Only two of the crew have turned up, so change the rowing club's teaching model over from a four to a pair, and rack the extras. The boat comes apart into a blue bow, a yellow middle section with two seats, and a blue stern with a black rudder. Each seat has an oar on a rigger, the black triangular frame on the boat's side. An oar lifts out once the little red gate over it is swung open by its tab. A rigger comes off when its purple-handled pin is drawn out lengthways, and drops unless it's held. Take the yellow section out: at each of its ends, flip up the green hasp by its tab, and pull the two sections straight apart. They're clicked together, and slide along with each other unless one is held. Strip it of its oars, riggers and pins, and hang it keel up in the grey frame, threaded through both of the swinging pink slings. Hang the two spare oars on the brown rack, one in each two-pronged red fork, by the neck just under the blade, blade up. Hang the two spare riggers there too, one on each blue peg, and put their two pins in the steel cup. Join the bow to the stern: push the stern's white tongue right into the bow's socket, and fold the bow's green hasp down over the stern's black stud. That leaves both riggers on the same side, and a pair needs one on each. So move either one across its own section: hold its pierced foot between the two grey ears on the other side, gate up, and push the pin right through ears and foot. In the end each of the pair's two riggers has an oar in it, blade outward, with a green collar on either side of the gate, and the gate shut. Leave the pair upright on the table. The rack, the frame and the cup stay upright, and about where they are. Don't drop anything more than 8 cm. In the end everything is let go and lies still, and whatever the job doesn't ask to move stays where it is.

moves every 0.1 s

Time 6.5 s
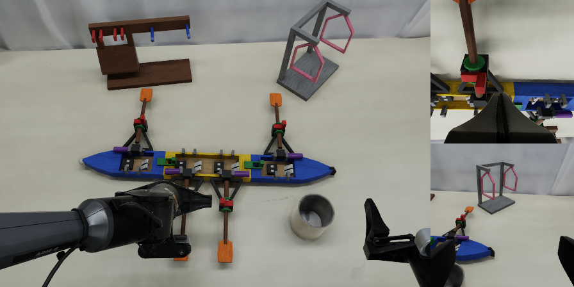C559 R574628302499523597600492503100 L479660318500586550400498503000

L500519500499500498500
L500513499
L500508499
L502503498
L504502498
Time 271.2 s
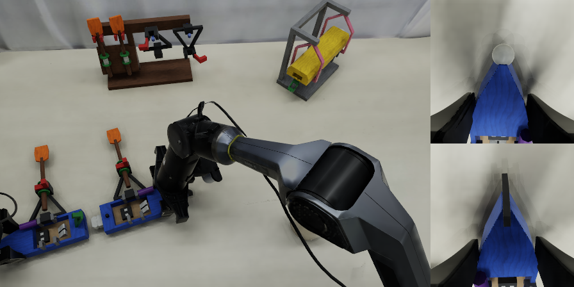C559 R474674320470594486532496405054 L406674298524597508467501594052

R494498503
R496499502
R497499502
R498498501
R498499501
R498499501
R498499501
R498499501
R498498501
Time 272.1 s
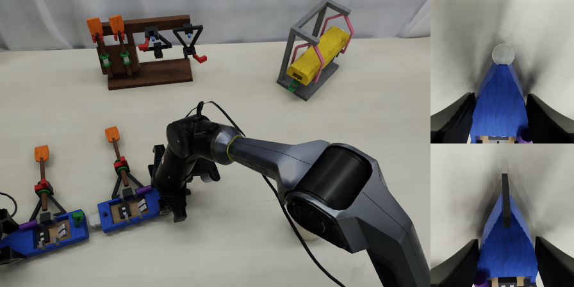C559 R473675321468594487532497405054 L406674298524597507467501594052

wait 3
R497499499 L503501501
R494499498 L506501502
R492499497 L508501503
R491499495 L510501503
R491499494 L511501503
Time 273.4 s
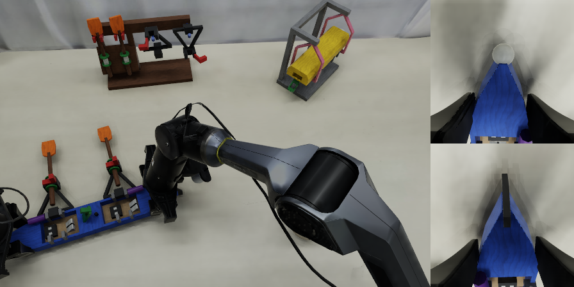C559 R469675321469594488531498405054 L409674300521597509467499594052

R491499492 L512502498499499497490
R491499491 L512502497499500497490
R491499491 L512502498499500497490
R491499491 L512502498499500497490
R491499491 L512502498499500497490
R494499492 L509502497499500496490
R497499494 L506502496499500496490
R499499495 L504502495499500496490
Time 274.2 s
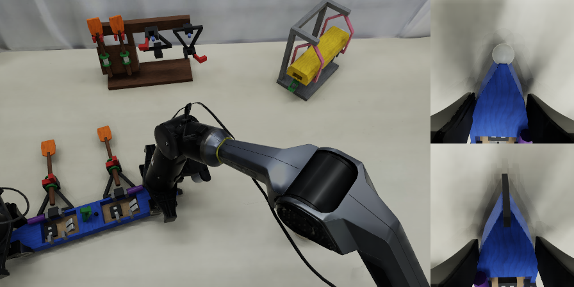C559 R469675321469594488531498405054 L409674300521597509467498594052

R502499496 L502502494499499497490
R502499496 L503502494498499497490
R502499496 L504503495498500497490
R503499496 L504503496498500497490
R503499496 L504502497
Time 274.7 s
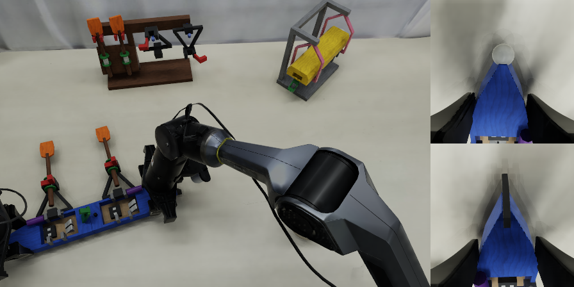C559 R468675321468594488532499405054 L409674300522597509466499594052

R503499497 L504502497
R503499496 L504502497
R503499496 L504502497
R503499497 L504502497
R503499496 L504502498
R503499496 L504502498
R503499497 L503501498
R503499497 L502501498
R503499497 L503501498
R503499496 L503501499
R503499496 L503501499
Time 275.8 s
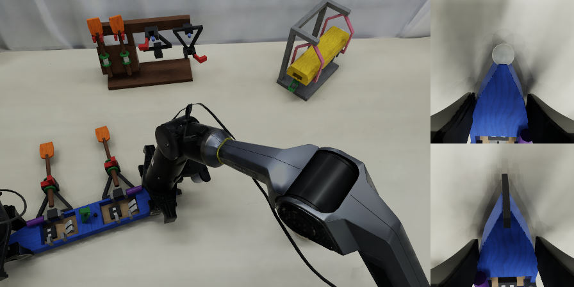C559 R468675321468594488533499405054 L409674299523597509465500594052

R503499497 L503501498
R503499497 L503501498
R503499497 L503501498
R503499497 L503501498
R503499497 L503501498
R503499497 L502501499
R502499498 L502501499
R501499498 L502501499
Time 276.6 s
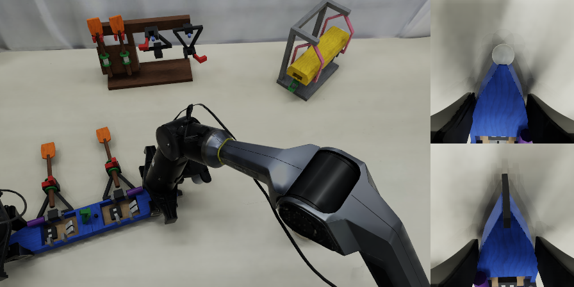C559 R469675320468594488532499405054 L409674299523597508466500594052

R501499499
R501499499
R501499499500501499515 L501501499500500500517
R501499499500501499515 L501501499500500500517
R501499499500500500510 L501501499500500500511
L498501501
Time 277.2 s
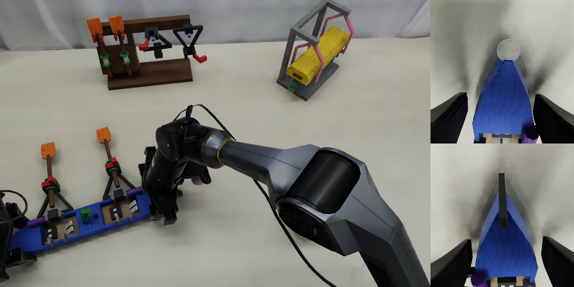C559 R469675320468594487531498405068 L411674299525596508467501594067

L497501501
R501498501 L496501501
R505488502 L493490501
R508480503 L491479500
R512472503499499500500 L488471500502503504500
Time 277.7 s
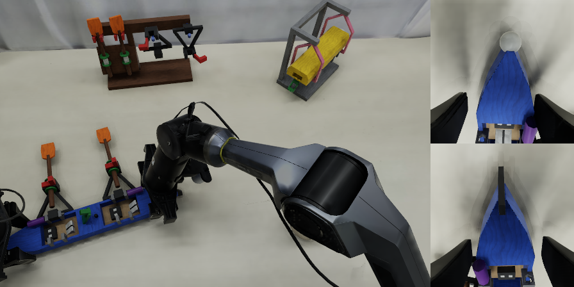C559 R469671320466593488531499405068 L411670298527596507468502595067

R515469502498499501500 L487468500503506506500
R521470497493498505500 L489475501504512508500
R522471492490497511500 L492482502505517509500
R523473488488497515500 L494488504506521509500
R521473487489497518500 L495490505506523510500
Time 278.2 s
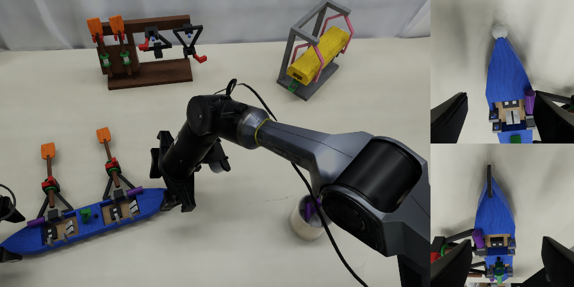C559 R476658318454586479533495406068 L411663297524597506487497599067

R519472487490499519460 L495491506506523510500
R518471487492500520460 L495491507506523510500
R508481496493501521466 L496491507507523509500
R499491504494501521485 L497491507507524509500
R487506512494501522495 L497491508506524509500
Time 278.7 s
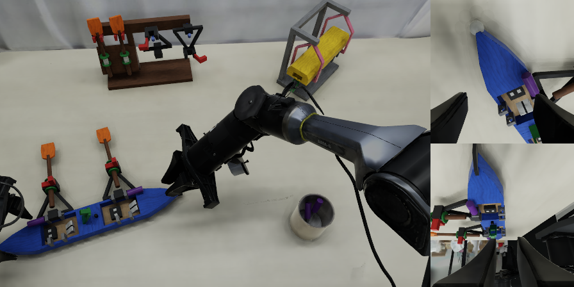C559 R480649317433570474532496405020 L413660298519598505517492598067

R480518515494502522500 L497492508506524509500
R477528516495501517500 L497492508506522509500
R475531516497499512500 L497493508506521508500
R478524513499498508500 L496493508505516507500
R481519512500498506500 L497493509505518507460
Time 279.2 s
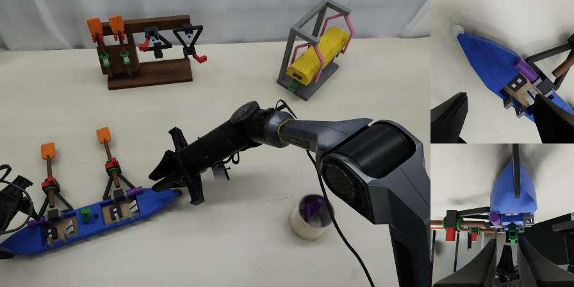C559 R471661324419553474530498405020 L415659298514599503548491587060

R482516510500497504500 L497493509505520508460
R488511505499497503500 L498493510505523508460
R493505500499497502500 L499493510505524508466
R497501496498497502500 L499493510505524508479
R497499496499498502500 L500493510505524508500
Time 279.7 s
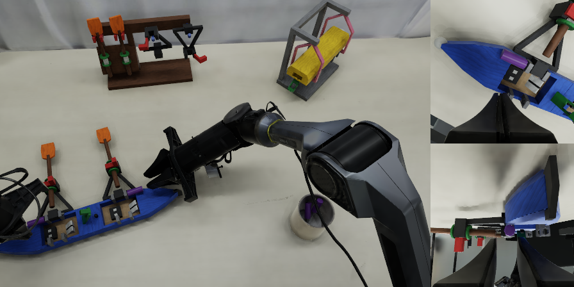C559 R468664327418551474530499405020 L417658298510600500573493568000

R497499496 L500494511505524507500
R498500496 L500494511505524507500
R498500496 L500494511504524507500
R499501496 L500495511504524507500
R499501496 L501495512504524506500
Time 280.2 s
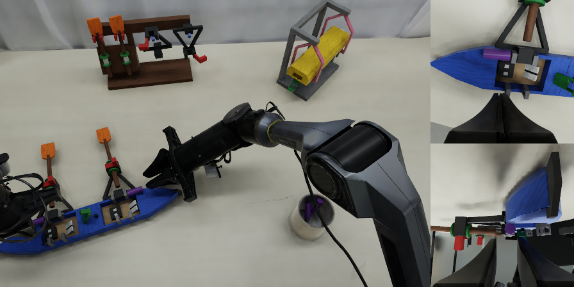C559 R467664327418551474531500405020 L420657299504600498592497539000

R499501496 L501495512504524506500
R499501496 L502496511503524506500
R499501496 L502497511503524506500
R499501496 L502497511502524506500
R499500497 L502497512502524505500
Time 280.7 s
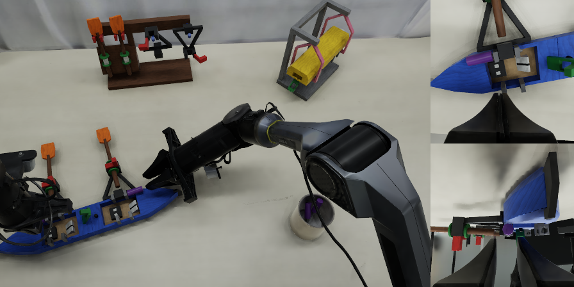C559 R467664327418550473531499405020 L423656300499600496600501507000

L503497512502524505500
L503497512502524505500
L505498512502524505500
L506498513503524505500
L509498514503524505500
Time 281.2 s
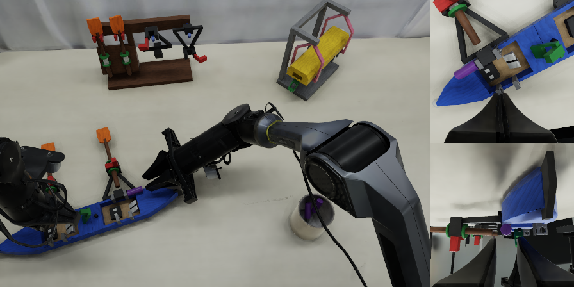C559 R467664326418550472532499405020 L426656301494600495596505473000

L511498515503523504500
L508498514503517503500
L507497514504511502500
L506497513504507501500
L507496513505505501500
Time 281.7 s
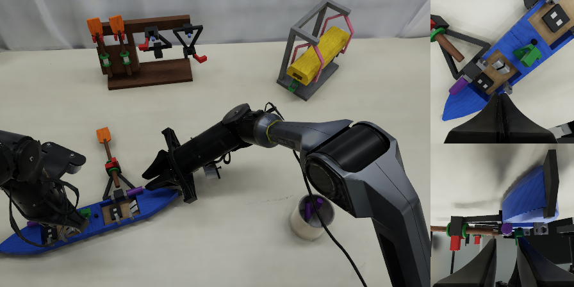C559 R467664326418550472532499405020 L430656303491599496589506455000

L507497513505505501500
L507497513505505501500
L507497513505505501500
L505497513505504501500
L502497512504502501500
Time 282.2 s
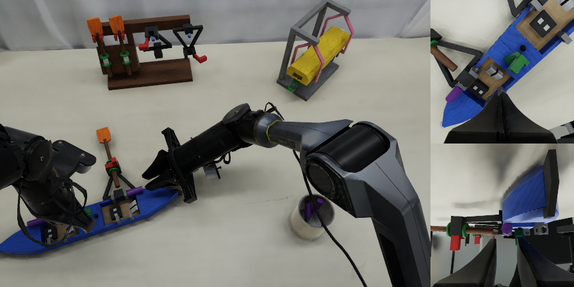C559 R467664326418550472532499405020 L432656303491599496586506450000

L500497511504501500500
L499497510504501500500
L499497510505501500500
L499497510505500500500
L500497510505500500500
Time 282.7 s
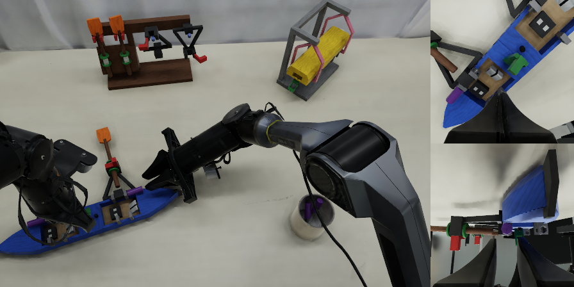C559 R467664326418550472532499405020 L433656304490599496586506449000

L500497510505500500500
L500497510505500500500
L499497510505500500500
L499497510505500500500
L500498509504500500500
L500498509504500501500
L500497509504500500500
L499498509504500500500
L499498508504500500500
L500498508504500500500
L500498508504500500500
L500498508504500500500
L499498508504500500500
L499498508504500500500
L500498508504500500500
L500499505503500500500
L500499503501500500500
L500499503
L500499504
L499499505
L499499505
L499499505
L500499505
L500499506503500500500
L500498508504500500500
L500498509505500500500
L500498510505500500500
L500498510505500500500
L500498509504500500500
L500498509504500500500
L500498509505500500500
L500498509504500500500
L499498509504500500500
L499498509504500500500
L500498508504500500500
L500498508504500500500
L500498509504500500500
L500498508504500500500
L500498508504500500500
L500498508504500500500
L499498508504500500500
L499498508504500500500
L500498508504500500500
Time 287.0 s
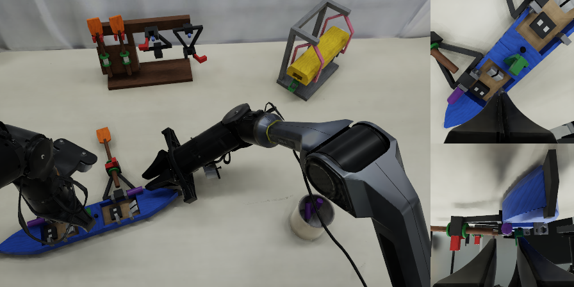C559 R467664326418550472532499405020 L433656304490599497586507449000

L500498507504500500500
L500498507504500500500
L499498507504500500500
L499498507503500500500
L499498506503500500500
L500498506503500500500
L500498506503500500500
L500498506503500500500
L500498506503500500500
L500498506503500500500
L500499505
L499499504
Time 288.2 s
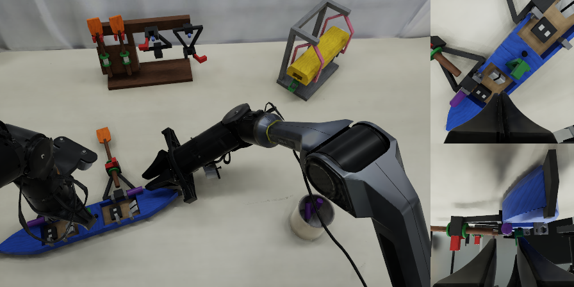C559 R467664326418550472532499405020 L433656305490600499585508449000

L499499502
hold
hold
L500507501
L500516501
L502520501
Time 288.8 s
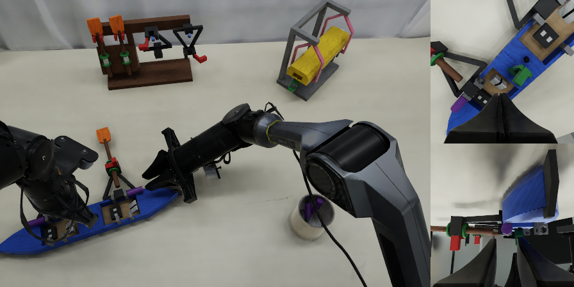C559 R467664326418550472532499405020 L433657307491600501585508449000

L503522499
L507516500
L510510501
L512507501
L512506502
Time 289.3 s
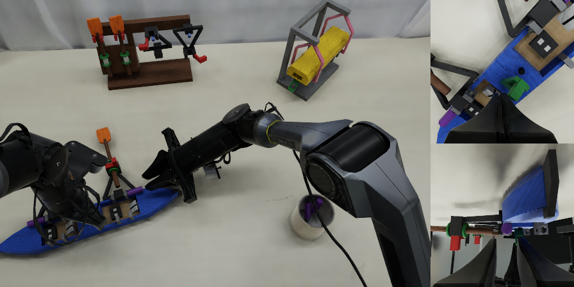C559 R467664326418550472532499405020 L436662307490600500586508449000

L510510502
L507514501
L504516500
L501517499
L500518496
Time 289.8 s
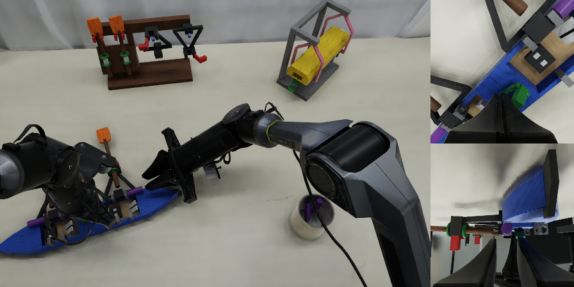C559 R467664326418550472532499405020 L438667309491600502586509449000

L500519495
L500514495
L499509495
L499509494
L499509494
L499508494
L499508494
L499509494
L499508494
L499500494
L500491494
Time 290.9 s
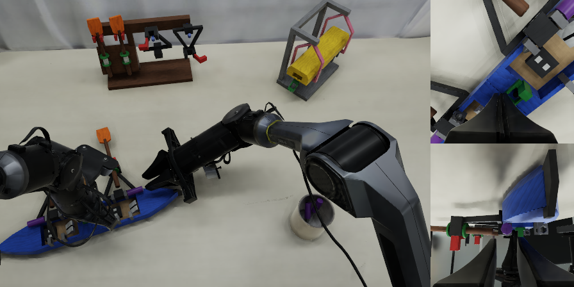C559 R467664326418550472532499405020 L438668309491600502586509450000

L499482494
L500474495
L500474495
L501476495
L501485495
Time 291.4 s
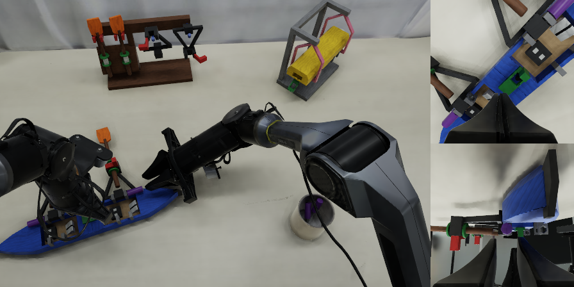C559 R467664326418550472532499405020 L438659309490599502586510449000

L501493495
L502498495
L502499496
L502499496
L502500496
L502499496
L502499496
L502500497
L502500496
L502500496
L502500496
L502500496
L505496505499493498500
L507493515501486497500
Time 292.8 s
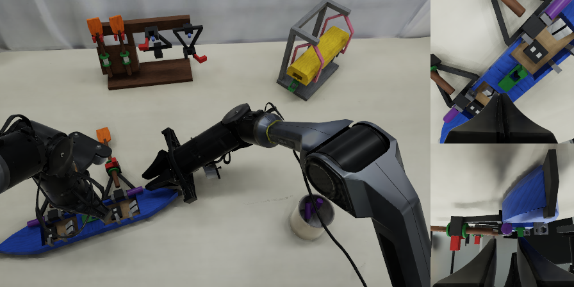C559 R467664326418550472532499405020 L438657310491600502587509452000

L508489524502480496500
R501501500 L509489527502477495500
L508489528501475495540
L508490528501475494540
L509494529499475494528
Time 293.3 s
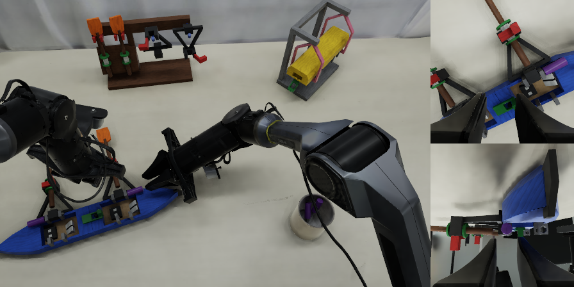C559 R467664326418550472532499405020 L443652323497600504598504480034

L509497531498475494509
L509504530496475495500
L508510528494476496500
L505510518494483497500
L503514511493485498500
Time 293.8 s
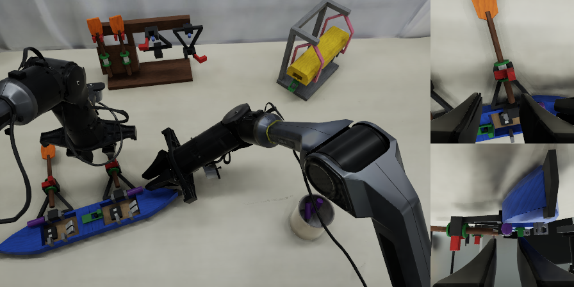C559 R467664326418550472532499405020 L446653334502600500600498510039

L502516508493487499500
L502517507493487499500
L501514505494489499500
L501512503495491499500
L500510502495492500500
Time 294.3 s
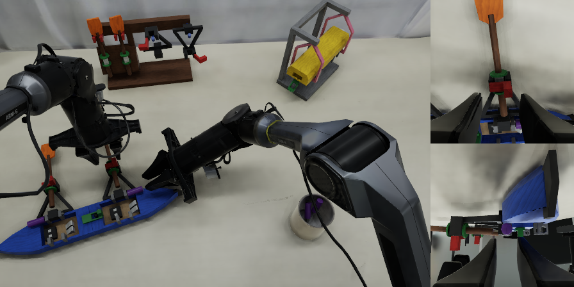C559 R467664326418550472532499405020 L447659337503600493597498523039

L500510501495492500500
L499511501495492500500
L499511500495493500500
L499510500495493500500
L500507500496495500500
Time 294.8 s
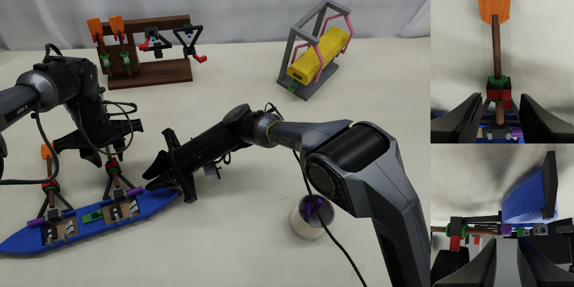C559 R467664326418550472532499405020 L448662338504599488595500531039

L499504499498497500500
L499502499
L499502499
L499502499
L499502499
L499502499
L499502499
L499502499
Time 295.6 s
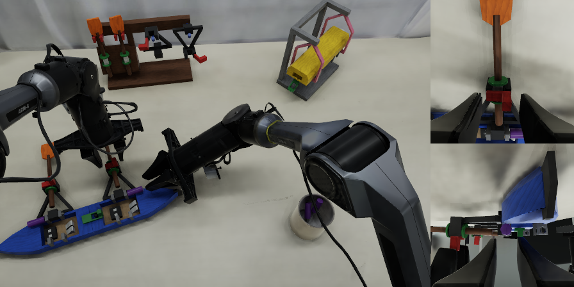C559 R467664326418550472532499405020 L448663338504599488594500533039

hold
hold
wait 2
R493503498 L500507498
R487507496 L501512498
R488506497 L501512499
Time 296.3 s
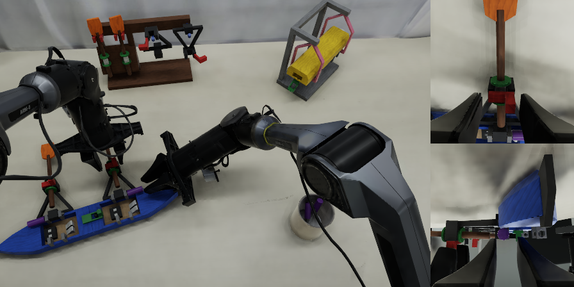C559 R466665325418550471532498405020 L447664337504599486594501533039

R486505499 L501512500
R487503502502500500500 L502512500
R487503504 L502512500
R488503502 L502510500
R492502501 L501509501
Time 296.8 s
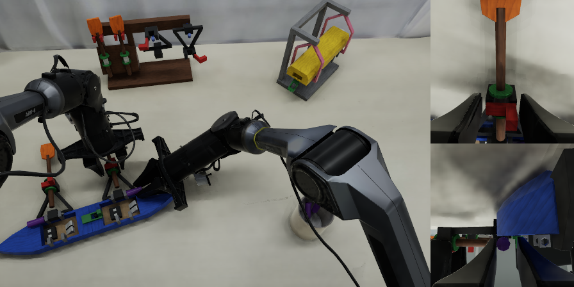C559 R462668323419550469534498406020 L447669336504599486594501534039

R495500503 L502509501
R497499504 L502509500
R497499504 L502509500
R497499504 L501506500
R497499504 L501503501
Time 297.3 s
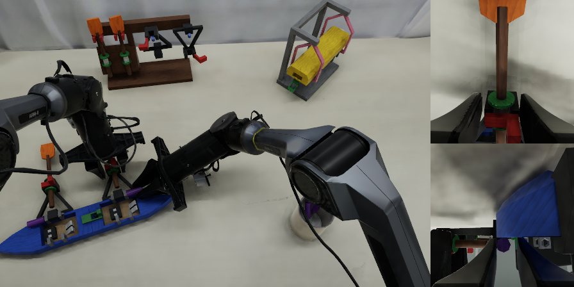C559 R462668323419550469534498406020 L447672336504599486594501534039

R497499504 L501501501
R497499504 L502501501
R497499504 L502501501
R498499503 L501501501
R499500502
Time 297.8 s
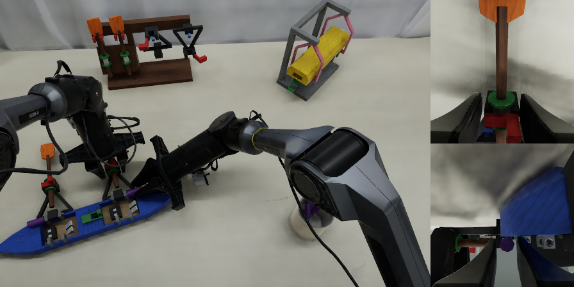C559 R461668324419550470534499406020 L447672336504599486594501534039

L501501501
L502501501
L502501501
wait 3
R500500500500500500481 L501501500500500499476
R500500500500500500481 L501501500500500499476
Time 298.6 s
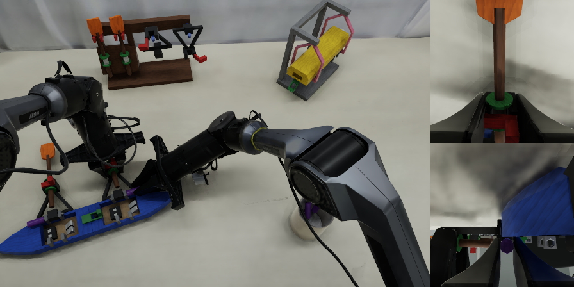C559 R461668324419550471533499406012 L447672336504599487594501534028

R500500500500500500489 L500500500500500500488
R500500500500500500489 L500500500500500500489
R500500500500500500489 L500500500500500500489
L500500500500500500489
R506499502
R513498505
R517499505
R521499506
R519499505
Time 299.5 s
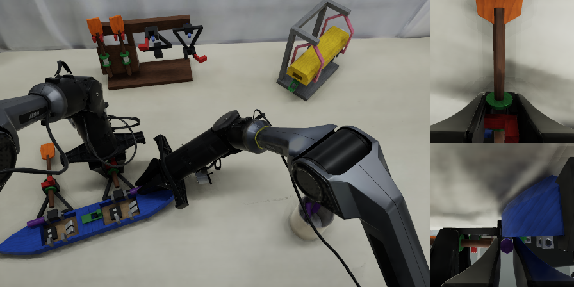C559 R463668325418550471533498406012 L448672336504599487594500534028

R519499506
R518499505
R518499505
R516498505
R515498504
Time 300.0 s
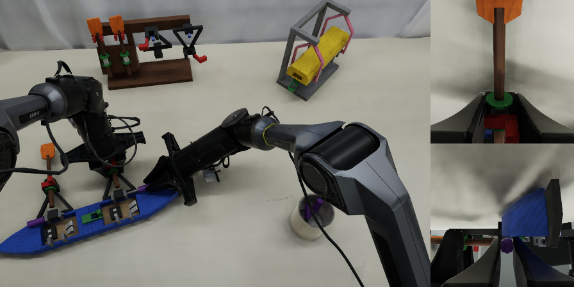C559 R467668326418550470533498406012 L448672336505599487594500534028

R516499504
R515498504
R515498504
R512499502
R509498500
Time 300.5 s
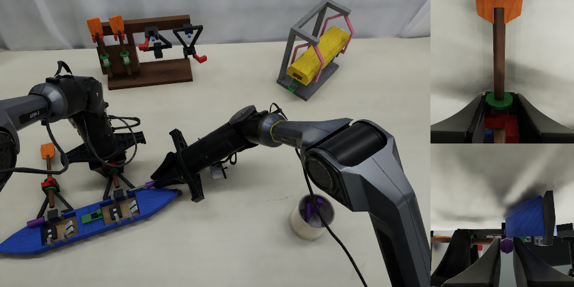C559 R471668329418550472532498405012 L448672336505599487594500534028

R506498498
R505498497
R505498497
R505498497
R505498497
R505498497
R503498498
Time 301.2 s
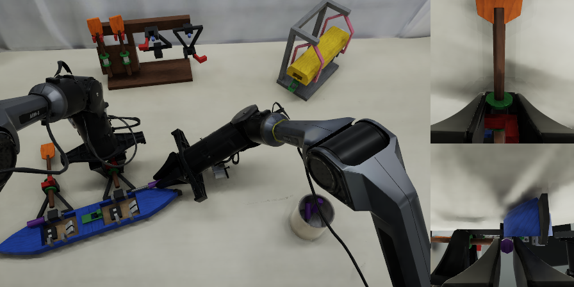C559 R472668328418550471533499406012 L448672336505599487594500534028

R501498498
hold
hold
hold
hold
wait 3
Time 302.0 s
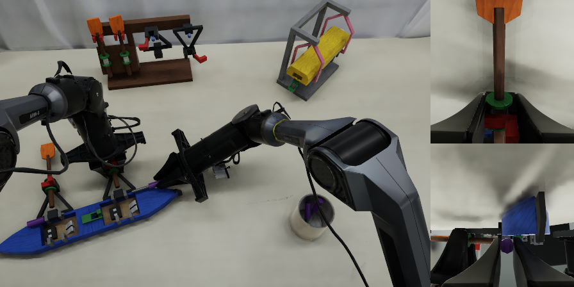C559 R472668328419550471533499406012 L448672336505599487594500534028

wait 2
R506500502 L499492502
R513499504 L498483505
R516494496 L497476508
R516488488 L497471509
R513491476 L499471505502505500490
R512495470 L500473499503511500490
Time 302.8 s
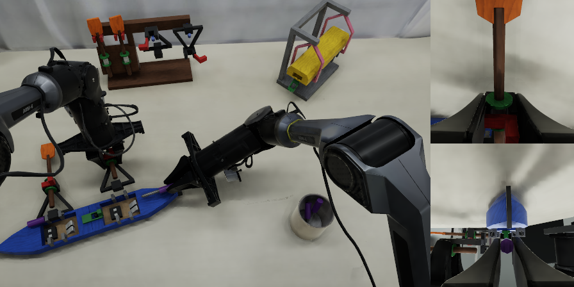C559 R478665324419550470534498406012 L448666338505599487594500533028

R507507478 L502479492503518499490
R504517488 L504484487503522499490
R500515497 L506488483503524500490
R499511500 L507490482503525500490
R498508501 L507491484504525500490
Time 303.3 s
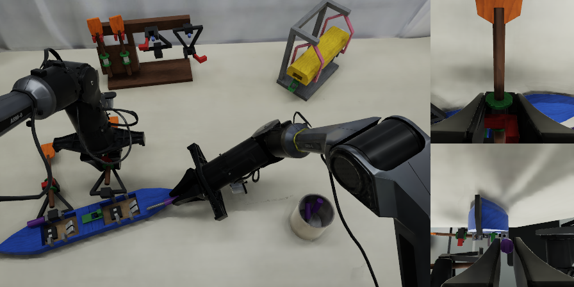C559 R481666318418549470534500406012 L450659332503599489600498503028

R498508501 L507491485505525499490
R498508501 L507492486505525499490
R498507501 L507492486505525500490
R498507501 L507493486504525500490
R498507501 L507494486504525500490
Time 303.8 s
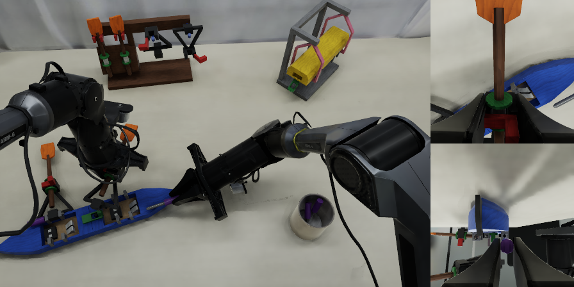C559 R481666318418549470534500406012 L452657325501600493595497470028

R498507501 L507495486504525500490
R498507501 L507495486504525500490
R499506501 L507495486504525500490
R499504501 L507496486504525500490
L507497486504525500490
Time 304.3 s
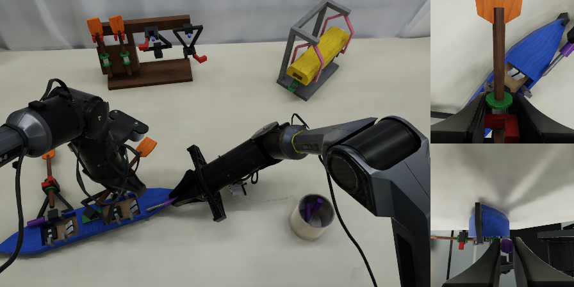C559 R481668318418550471533499406012 L455656318500600497580498440028

L507497486504525500490
L507498486504525500490
L507498486503525500490
L508499486503526501490
L508499486503526501490
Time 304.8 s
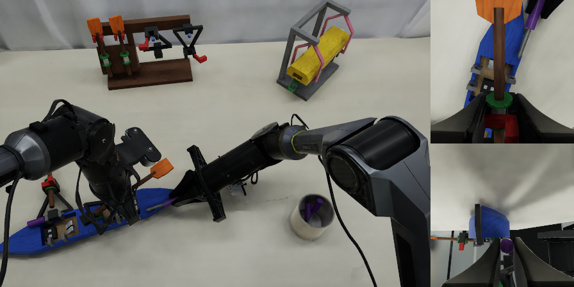C559 R481668318418550471533499406012 L458655311500600500554500416028

L507500486503525501490
L507501487503525501490
L507501487503525501490
L507501487502525501490
L507502487502525501490
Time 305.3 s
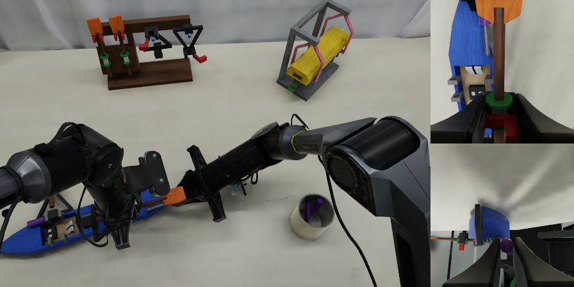C559 R481668318418550471533499406012 L460656305499600502523502403028

L507502487502525501490
L507503487502525501490
L507503487502525501490
L506504487501525501490
L506504488501525501490
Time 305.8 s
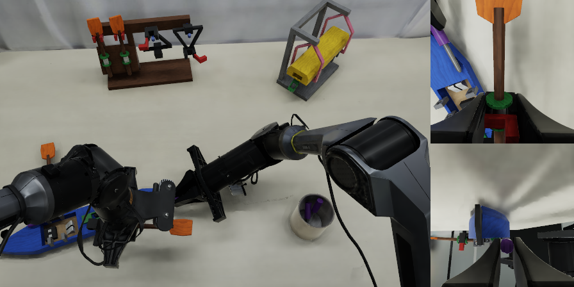C559 R481668318418550471533499406012 L462658300498600503492503400028

L506504488501525501490
L507504488501525501490
L507505488501525501490
L506505488501525502490
L506506488501525502490
